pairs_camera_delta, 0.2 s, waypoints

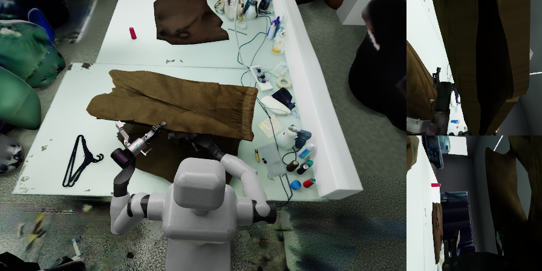R -145 -167 1266, -51 -84 18, 15 -30 -94, 70. L -202 -50 1073, 63 -61 48, 18 -48 -86, 22. Camera 1288, 2 -49 -87

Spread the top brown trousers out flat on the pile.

R: position x=+13 y=-33 z=+24 rotation rx=+0.3 ry=+0.1 rz=+0.8 grip=+1 | L: position x=-1 y=+1 z=+2 rotation rx=-0.1 ry=-0.1 rz=+0.0 grip=-22
